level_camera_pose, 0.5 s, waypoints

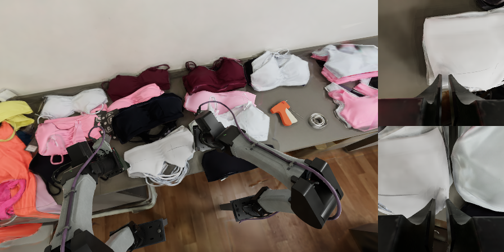R 30 720 248, -41 84 35, 91 34 25, 15. L -264 733 164, 25 83 50, 88 -41 24, 9. Camera 802, 0 90 43, 100 0 0
R507680312459584535591534525015 L434683291525583550588459524009

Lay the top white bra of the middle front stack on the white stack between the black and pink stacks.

R507669312458584534590534526000 L433673292521583552589462525000
